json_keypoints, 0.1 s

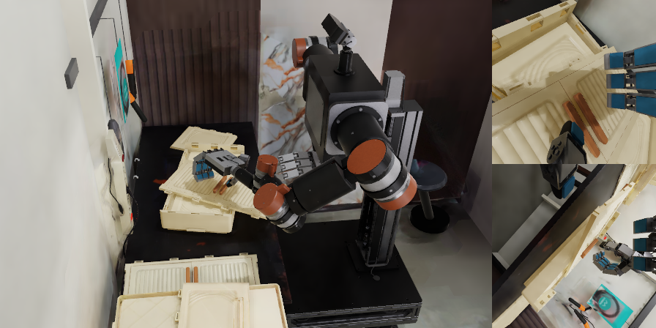R 144 -84 83, 83 -16 -53, -55 -7 -84, 118, tips -100 -41 148, -149 -182 138, -121 -199 136, -91 -215 134. L 427 -62 136, 23 1 -97, 87 -44 20, 56, tips -101 60 139, -109 131 141, -81 146 139, -50 154 133. Camera 501 1559 1322, -9 -82 -56, -99 11 0
{"right": {"points": [44.1, -64.8, 146.5, 181.7, -79.3, 140.7, 106.2, -88.9, 25.0], "thumb": [-100.3, -41.3, 147.6], "index": [-149.4, -181.6, 138.1], "middle": [-120.6, -199.2, 136.0], "ring": [-91.2, -215.4, 133.8]}, "left": {"points": [399.4, -63.1, 253.3, 459.7, -78.4, 143.9, 393.4, -44.8, 128.9], "thumb": [-100.7, 60.1, 138.6], "index": [-109.1, 131.0, 141.1], "middle": [-81.4, 146.1, 139.5], "ring": [-50.2, 154.1, 133.1]}}

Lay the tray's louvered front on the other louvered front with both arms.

{"right": {"points": [44.1, -64.8, 146.7, 181.9, -79.3, 141.2, 106.0, -88.9, 24.9], "thumb": [-100.3, -41.5, 147.6], "index": [-149.1, -181.3, 138.3], "middle": [-120.4, -199.0, 136.1], "ring": [-90.8, -214.8, 134.0]}, "left": {"points": [394.7, -85.2, 246.2, 451.6, -101.7, 135.1, 385.6, -65.4, 122.2], "thumb": [-100.4, 60.4, 138.4], "middle": [-81.3, 145.9, 139.4], "ring": [-50.0, 153.8, 133.0]}}
